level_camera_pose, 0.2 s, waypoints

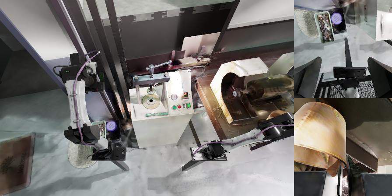R 795 884 350, 7 95 31, -68 27 -68, 7. L -304 657 466, 0 89 46, 100 0 1, 87. Camera 959, -2 84 53, 100 2 0
R699721337507595531432527432007 L424664367500589546600500501087

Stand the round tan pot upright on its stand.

R696725339494595530422514439000
